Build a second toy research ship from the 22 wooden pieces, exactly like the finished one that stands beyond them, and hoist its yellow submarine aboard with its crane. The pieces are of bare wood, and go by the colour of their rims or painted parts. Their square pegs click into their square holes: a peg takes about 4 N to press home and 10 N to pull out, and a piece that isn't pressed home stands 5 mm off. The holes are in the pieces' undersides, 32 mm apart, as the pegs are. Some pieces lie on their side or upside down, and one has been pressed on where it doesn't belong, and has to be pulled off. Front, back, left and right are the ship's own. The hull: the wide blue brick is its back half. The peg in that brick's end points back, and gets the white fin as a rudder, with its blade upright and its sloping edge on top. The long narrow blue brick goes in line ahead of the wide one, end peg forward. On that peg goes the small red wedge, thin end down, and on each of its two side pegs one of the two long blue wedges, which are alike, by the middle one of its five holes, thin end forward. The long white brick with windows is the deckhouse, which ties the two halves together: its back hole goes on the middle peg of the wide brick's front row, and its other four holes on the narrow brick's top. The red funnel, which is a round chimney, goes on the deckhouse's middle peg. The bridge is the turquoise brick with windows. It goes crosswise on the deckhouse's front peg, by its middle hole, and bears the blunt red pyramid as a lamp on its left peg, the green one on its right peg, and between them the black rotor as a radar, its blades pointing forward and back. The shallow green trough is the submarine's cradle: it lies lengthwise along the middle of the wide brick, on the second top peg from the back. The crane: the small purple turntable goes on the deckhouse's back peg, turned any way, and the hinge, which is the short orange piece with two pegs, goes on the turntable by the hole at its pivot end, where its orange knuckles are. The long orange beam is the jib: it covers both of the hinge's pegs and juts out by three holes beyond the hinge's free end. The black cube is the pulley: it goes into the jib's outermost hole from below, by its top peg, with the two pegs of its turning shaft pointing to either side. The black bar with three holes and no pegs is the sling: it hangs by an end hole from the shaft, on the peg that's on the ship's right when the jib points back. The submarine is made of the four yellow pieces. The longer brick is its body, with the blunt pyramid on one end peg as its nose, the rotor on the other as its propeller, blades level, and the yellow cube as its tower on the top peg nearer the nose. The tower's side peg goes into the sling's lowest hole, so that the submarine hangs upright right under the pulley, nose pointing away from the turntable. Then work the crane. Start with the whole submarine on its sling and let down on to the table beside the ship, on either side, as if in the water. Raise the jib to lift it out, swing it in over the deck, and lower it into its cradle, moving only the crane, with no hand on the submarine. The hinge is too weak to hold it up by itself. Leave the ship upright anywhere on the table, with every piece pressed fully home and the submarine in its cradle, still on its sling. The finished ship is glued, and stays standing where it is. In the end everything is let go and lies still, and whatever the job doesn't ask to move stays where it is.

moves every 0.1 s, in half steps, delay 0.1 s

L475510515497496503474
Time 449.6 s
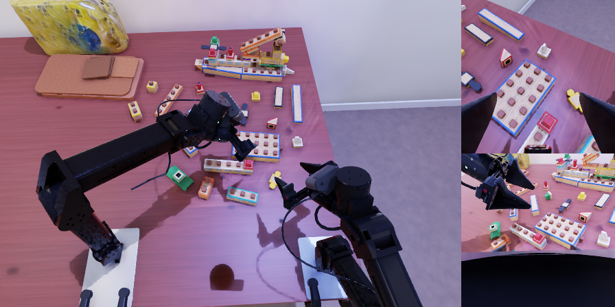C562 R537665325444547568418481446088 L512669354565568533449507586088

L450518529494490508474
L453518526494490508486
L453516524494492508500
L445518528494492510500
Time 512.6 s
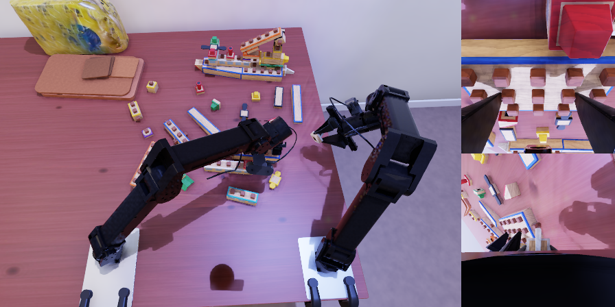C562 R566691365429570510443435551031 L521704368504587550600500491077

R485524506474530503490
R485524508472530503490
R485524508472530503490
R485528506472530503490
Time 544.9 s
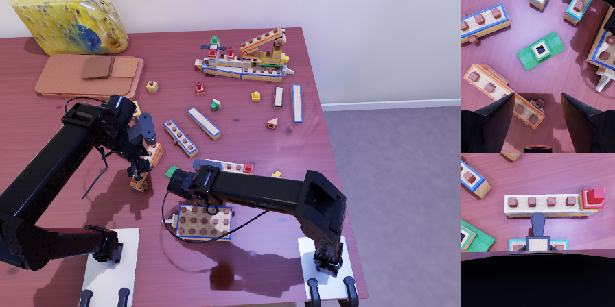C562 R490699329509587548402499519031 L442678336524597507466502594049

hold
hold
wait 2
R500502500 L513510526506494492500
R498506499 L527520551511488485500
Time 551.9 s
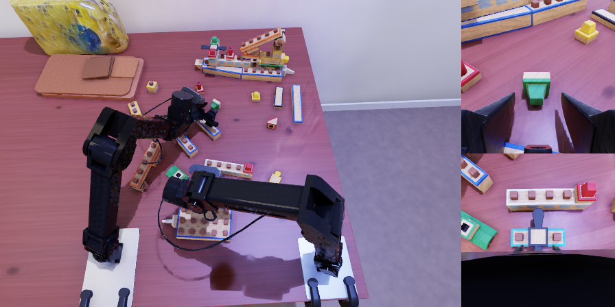C562 R489696324511587549402501519040 L483708409553550568421500561049

L512508515
L510508514
L507504511
L507504511
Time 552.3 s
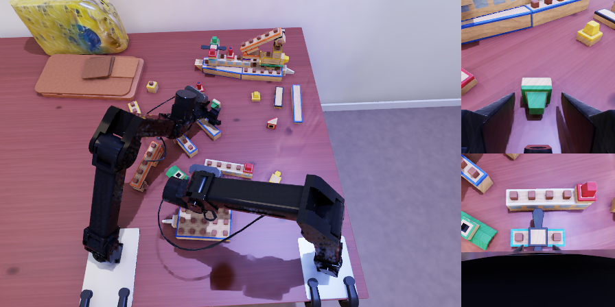C562 R489696325511587549402501519040 L485709412553550568421500561049

L509506512
L507506511
L504502507
hold
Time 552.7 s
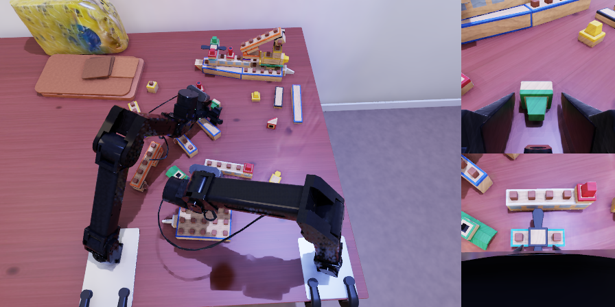C562 R489696325511587549402501519040 L486711413553551568421500561049

L500498502500500498460
L500500502500502498460
L500500502500502500465
L500500502500500500471
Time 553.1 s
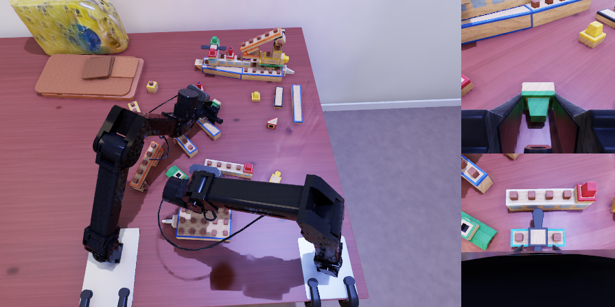C562 R489696325511587549402501519040 L486710413553550568421501561031

L500500500500500500471
L500500500500500500471
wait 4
R518496522500500500521
R536490545500500500521
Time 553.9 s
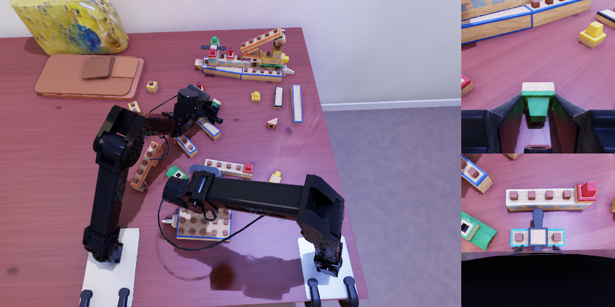C562 R490697326511587549402502520049 L486710413553550568421501561031

R546486559500500500511
R541484558
R538486552
R538488552
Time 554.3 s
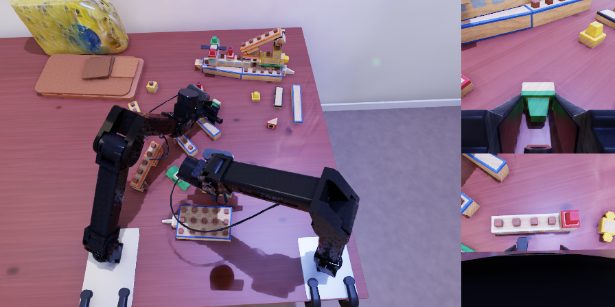C562 R500694338513586549402502522060 L486710413553550568421501561031

R538490552
R538490550499498502500
R536492553 L500482500
R537494555 L500462498
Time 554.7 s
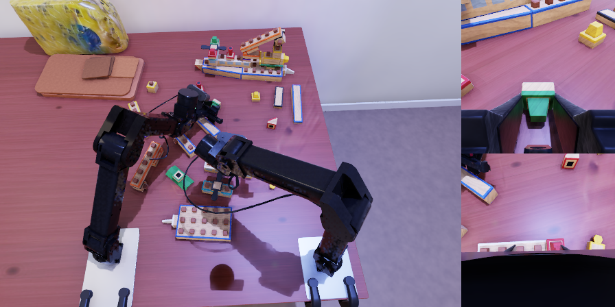C562 R509692348514586549403503523060 L486710413553551568421501561031

R536496553499496504500 L500450498500500498490
R536498553499496504500 L503450495493492496490
R537502555499496504500 L503464487483484492490
R535504555499494502500 L501472481481482490490
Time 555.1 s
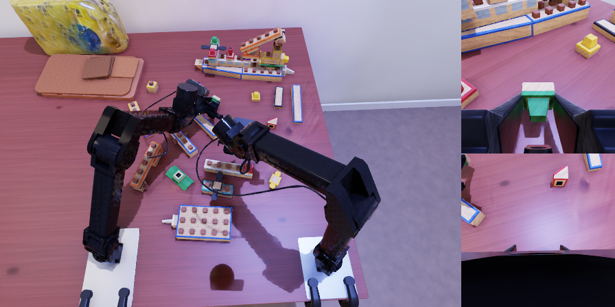C562 R518691359514586548403502524060 L487704412551554567418505558031

R533510556499494502500 L502478475481482490490
R533512558499494504500 L502484468479480491490
R531510556501496504500 L503490464479480491490
R531508558501496504500 L503492462479480491490
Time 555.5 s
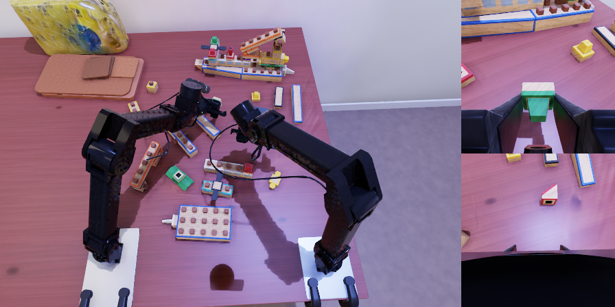C562 R527694370514587548403503524060 L488701406547560565413517547031

R532510560501496504500 L501490465479480491490
R534510560501496506500 L502488467479480491490
R523520552501494506500 L502490458477476489490
R514530548501494504500 L502490450472472488490
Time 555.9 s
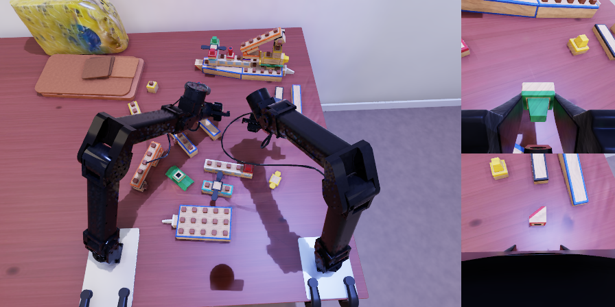C562 R535697380514587547403502525060 L489700400542566562409527532031

R500522531501494504500 L503488446470472489490
R493506514503496503500 L500488444468470489490
R487496507503496505500 L500488444468470487490
R489496505503496505500 L503486446470470487490
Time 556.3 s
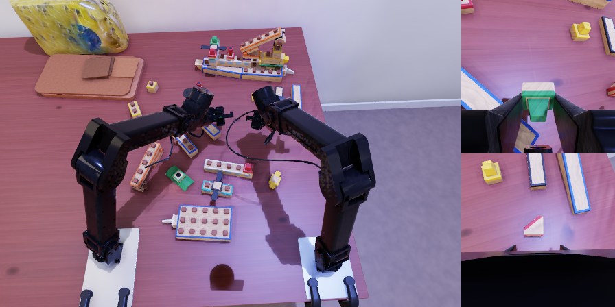C562 R536700384514587547403502524060 L490699389536576554408537510031

R489496505503496503500 L504484450470470487490
R488496503 L503484448470468489490
R492496502 L503486446470468489490
R494498501 L503486446470470489490
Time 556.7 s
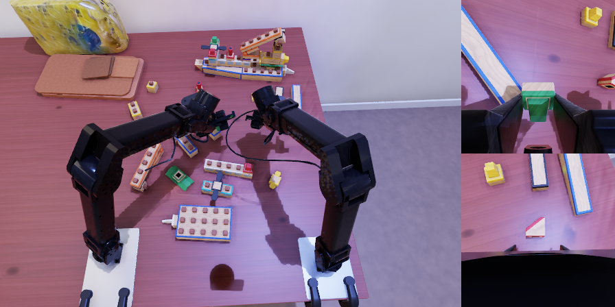C562 R536700384512587548403501523060 L491697378533583545411543485031

R496498501 L503488446470470487490
L505488445470470487490
L506490443470470487490
L504488443470470487490
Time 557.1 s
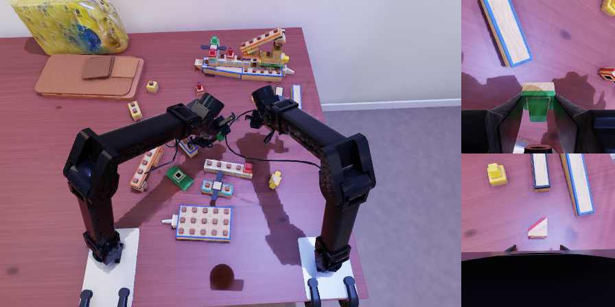C562 R535700384512587548403501523060 L493696368531589534419544461031

L504490443468470487490
L504492443468470489490
L506494443468472489490
L506492443470472489490
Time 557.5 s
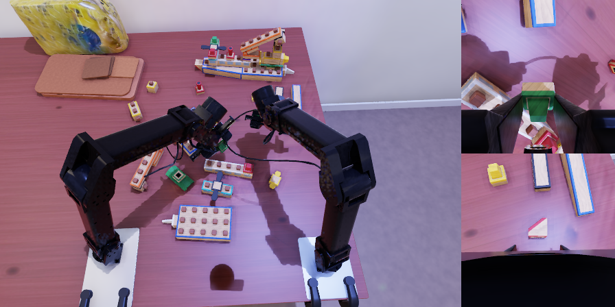C562 R535700384512587548403501523060 L494695358533592521431539439031

L504494441468470489490
L503498439466470490490
L503498439468470489490
L501496440468470489490
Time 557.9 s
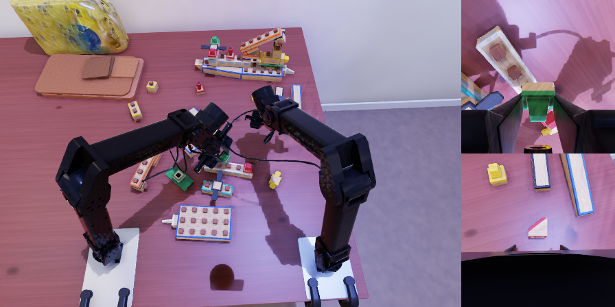C562 R535700384512587548403501523060 L496695347537592510446530421031

L503496439468470489490
L503496439466472490490
L504496441466472490490
L503496446470472489490
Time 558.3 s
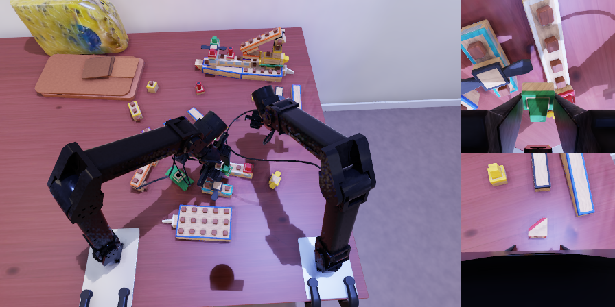C562 R535700384512587548403501523060 L497695336542591498463515409031

L503496462480480493490
L503498470482482494490
L501502471482482494490
L500504469480484495490
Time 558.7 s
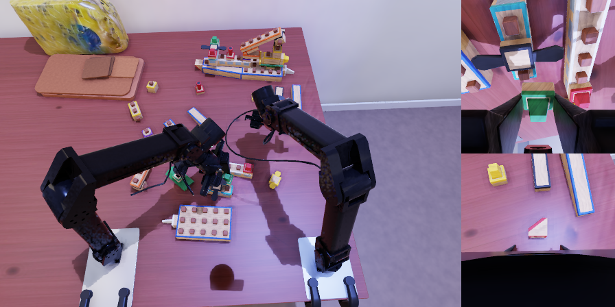C562 R535700384512587548403501523060 L498695330547588492475505403031

L501506481486488495490
L500510492493494498490
L497512495
L497514495
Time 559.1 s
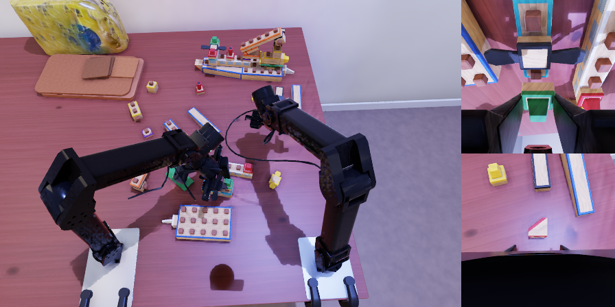C562 R535700384512587548403501523060 L499697328550586490480501402031

L497516495496498501490
L497514497
L497508495
L495502495
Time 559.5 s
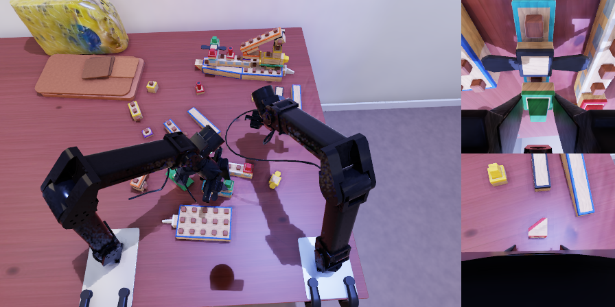C562 R535700384512587548403501523060 L499699328550586490480500402031

L495500497
L495500495
L495500495
L495500495
L495500497
L498500499
hold
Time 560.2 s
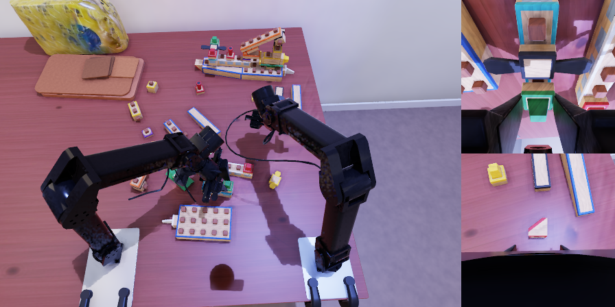C562 R535700384512587548403501523060 L498700328549586489480499402031

hold
R503516512
R506532523
R506544525 L500504500
R506542525 L500506500
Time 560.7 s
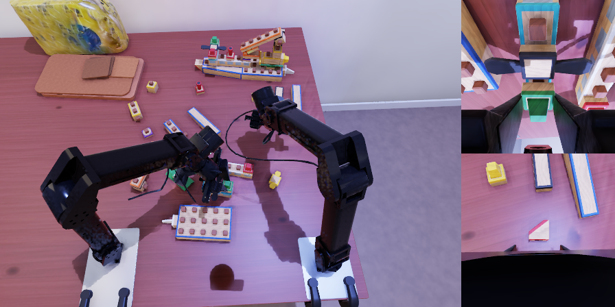C562 R536704387512587548403501523060 L498700327549586489480499402031

R503532520 L502508500
R504526516 L502508501
R502512510 L502510501
R503506505 L502510501
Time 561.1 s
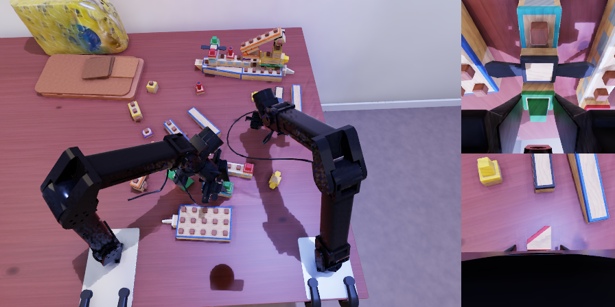C562 R536709390512587548403501523060 L498701327549586489481499402031

R501502504 L500516500
R500504502 L498518500500498502490
R500504502500500500460 L493524498499498504490
R502504501498500500460 L491526498500498506490
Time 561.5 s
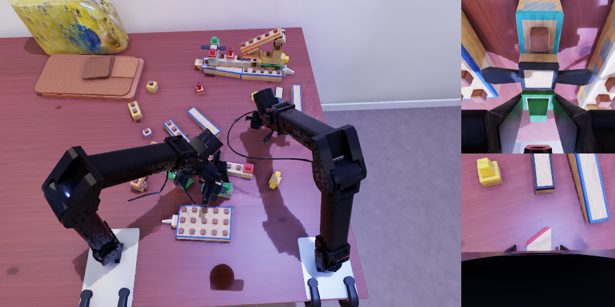C562 R536709390512587549403500523046 L498703327550586489481499402031

R502504500498500500460 L489530497498500509490
R502502500500500500469 L486532495499500511490
R501502498500500500469 L487526497499500511490
R502502500500500500469 L487526499501500510490
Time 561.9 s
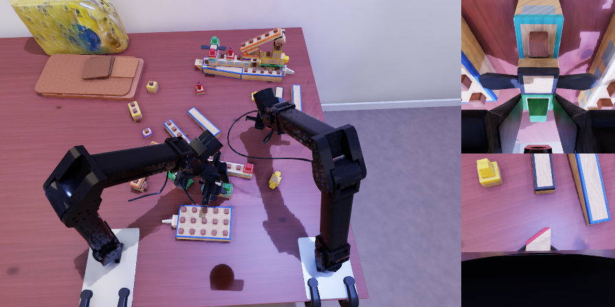C562 R536709390511587549403500523031 L498704327550586489481498402031

L491518498500500508490
L494514500501500506490
L496510501
L498508500501500504490
L500504502502500501490
L503498503
L503498503502500500490
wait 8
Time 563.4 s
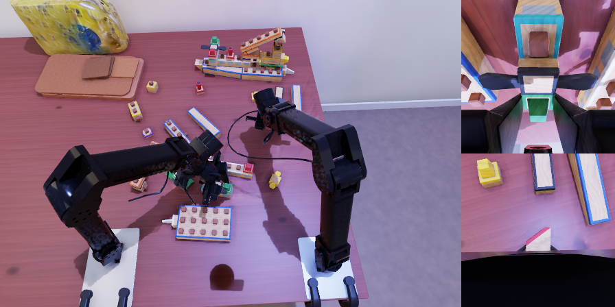C562 R536709390511587549403500522031 L498704327550586489481499402031

hold
L500500500500500500520
L500500500500500500520
L500500500500500500516
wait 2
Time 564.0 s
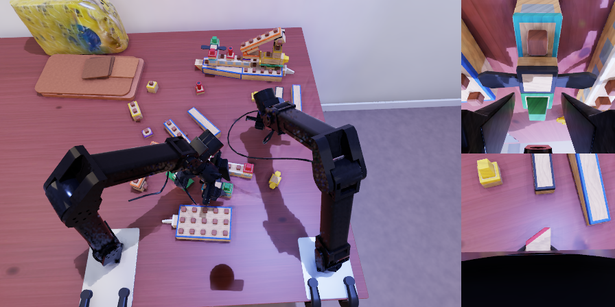C562 R536709390511587549403500522031 L498704328550586490481499402049

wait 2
R500472498 L485480500
R500444500500498500490 L471458501
R485438491507488496490 L453448504498494500500
R469444485517478496490 L442452500498488500500
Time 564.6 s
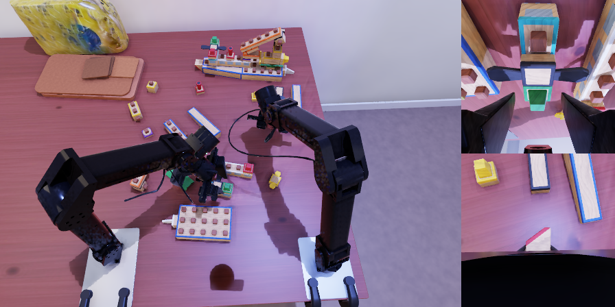C562 R537704389512587548402501521031 L494697329550586491483500401049

R466460482519476493490 L440458499498486500500
R462464481519476493490 L437464497497486503500
R459464477521476493490 L435466496497486503500
R456466474521476495490 L434468494499486502500
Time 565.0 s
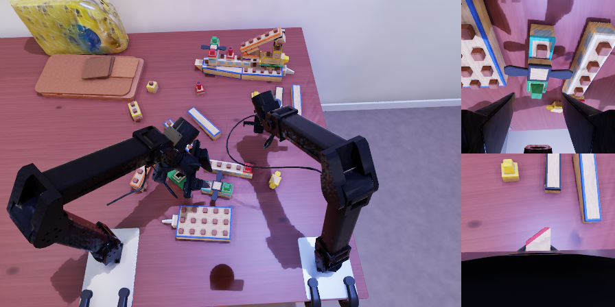C562 R532700382508583555400506506031 L482688329551586496494499400049

R454468474521476495490 L432468492498486500500
R456466474523476494490 L433468494498486500500
R458466473521476495490 L434468494496486501500
R456464474521476495490 L434466492497488503500
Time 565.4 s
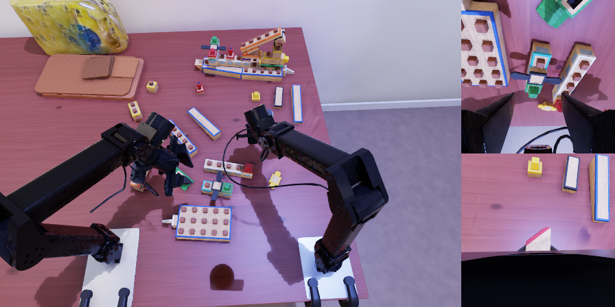C562 R525698375503578563401511491031 L470681329551586502505499400049

R454464472522476497490 L434464494499488502500
R456466472522476497490 L437462495500488500500
R450464465523474494490 L466476494491492496511
R442460459525470494490 L494490493484496494511
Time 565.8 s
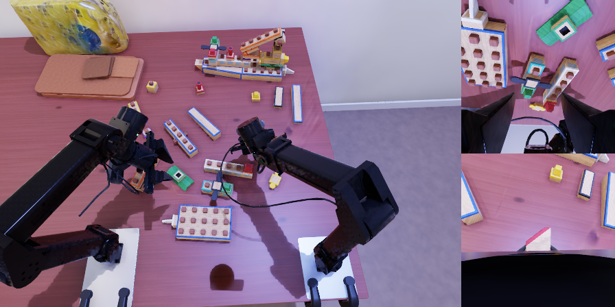C562 R519696367496572570404517477031 L459675329551586505514497401054

R456464474520478497490 L504498493488498493505
R458464473520478499490 L507496494483496490500
R451464461524472496490 L510492498474494486500
R455466470520478497490 L507494496479496489500
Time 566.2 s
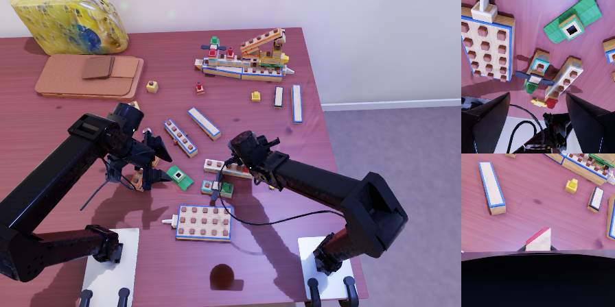C562 R511693359487565575411525462031 L460674329556583496516485402059

R456464472520478499490 L509494494476494487500
R453462460524474496490 L511492495471494485500
R457466468518478499490 L509494496479494489500
R457464470518478499490 L511492493476494487500
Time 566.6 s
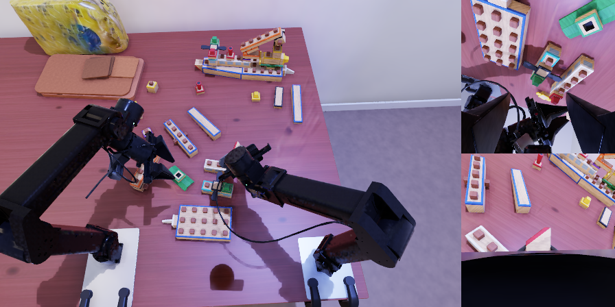C562 R504691352478559577419533452031 L462674329562577487517471406059

R450462459522474497490 L511490495471494485500
R456466466518478499490 L509492496477494489500
R457464468518478499490 L509490494476494487500
R450462457520474499490 L511490495469494485500
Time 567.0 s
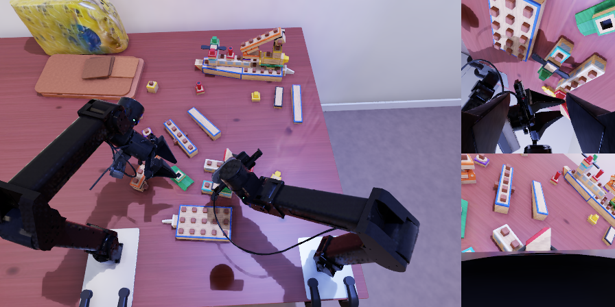C562 R498688345470554579428541444031 L464673329568570479518457412059

R456466464517478502490 L509494494476494487500
R458464465518478499490 L511492493476494487500
R451462455520472497490 L513494493471494485500
R458466463517478502490 L509496494474496488500
